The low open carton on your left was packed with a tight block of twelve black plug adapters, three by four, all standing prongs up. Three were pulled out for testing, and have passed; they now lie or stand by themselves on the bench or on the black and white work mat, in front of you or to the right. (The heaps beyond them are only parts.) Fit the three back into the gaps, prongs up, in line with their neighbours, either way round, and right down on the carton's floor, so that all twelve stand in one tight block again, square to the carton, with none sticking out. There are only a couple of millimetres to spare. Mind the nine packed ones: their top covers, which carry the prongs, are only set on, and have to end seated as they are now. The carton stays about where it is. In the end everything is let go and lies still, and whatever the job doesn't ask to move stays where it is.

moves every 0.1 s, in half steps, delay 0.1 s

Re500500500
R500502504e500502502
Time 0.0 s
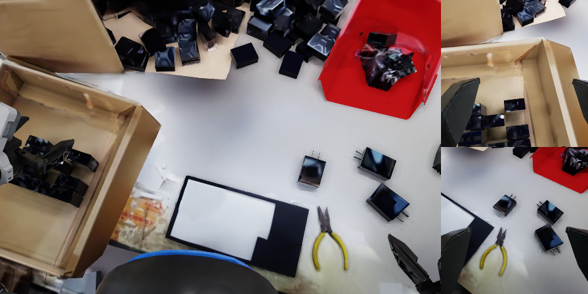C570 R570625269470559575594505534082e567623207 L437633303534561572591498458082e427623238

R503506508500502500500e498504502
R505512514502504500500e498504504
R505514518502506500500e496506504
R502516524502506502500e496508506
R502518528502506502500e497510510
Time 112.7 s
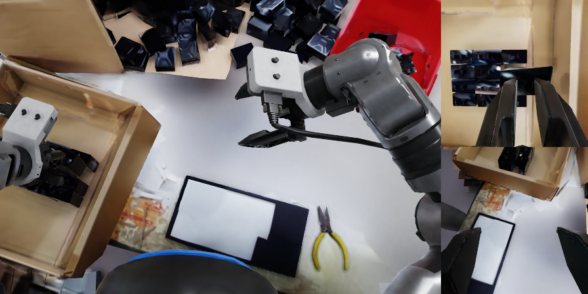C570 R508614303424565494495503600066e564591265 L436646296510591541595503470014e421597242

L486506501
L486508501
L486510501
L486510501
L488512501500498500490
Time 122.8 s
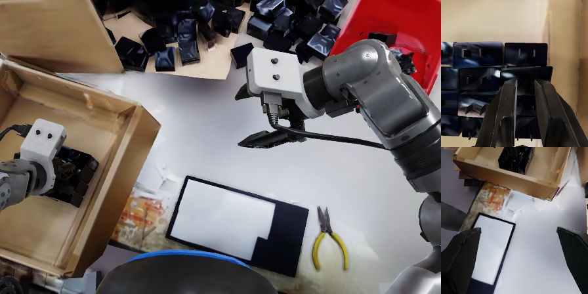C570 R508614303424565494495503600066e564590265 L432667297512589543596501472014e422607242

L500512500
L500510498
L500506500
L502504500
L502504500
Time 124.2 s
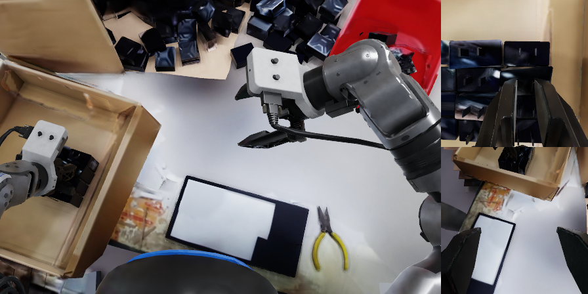C570 R508614303424565494495503600066e564590265 L432668297511590543596501472015e423608242

L502502500498500500509
hold
L500504496
hold
L500488498
L500472498
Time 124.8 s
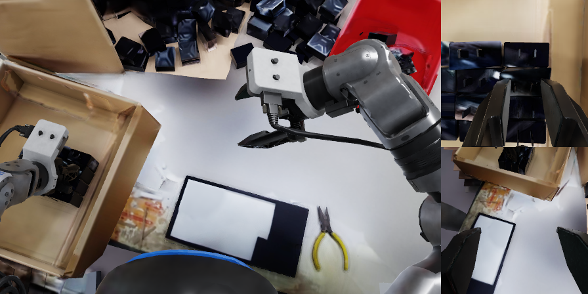C570 R508614303424565494495503600066e564590265 L432668297511590543596501472026e422607242

L499444492
L497422488
L496428478
L498446472
L502464480
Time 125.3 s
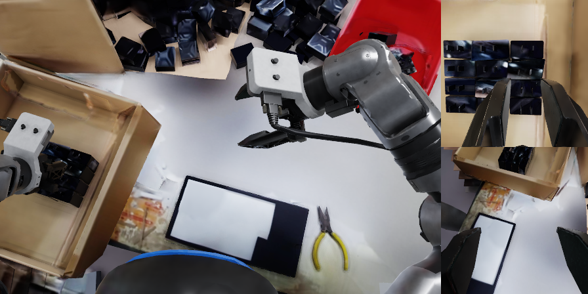C570 R508614303424565494495503600066e564590265 L431656294510590542596502472026e421600240

L505472494
L504484498
L500492498
L500496500
hold
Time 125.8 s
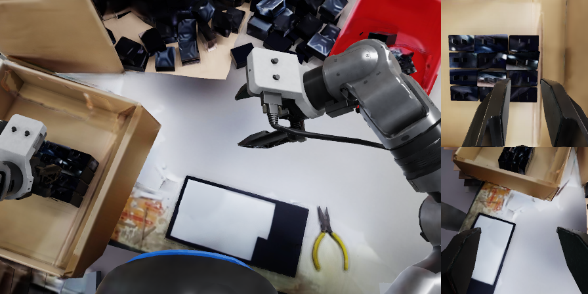C570 R508614303424565494495503600066e564590265 L431652293511590542596501472026e421594238

hold
hold
hold
hold
hold
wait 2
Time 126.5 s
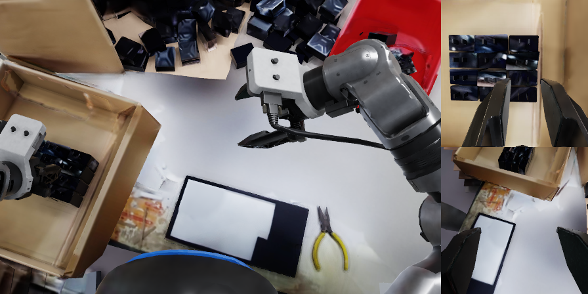C570 R508614303424565494495503600066e564590265 L431652293511590542596501472026e421594238

hold
hold
hold
hold
hold
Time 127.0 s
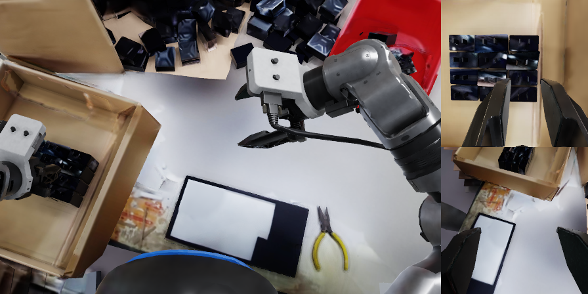C570 R508614303424565494495503600066e564590265 L431652293511590542596501472026e421594237

hold
hold
hold
hold
hold
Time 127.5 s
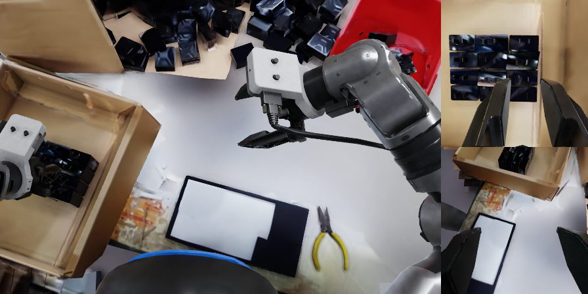C570 R508614303424565494495503600066e564590265 L431652293511590542596501472026e421594237

done
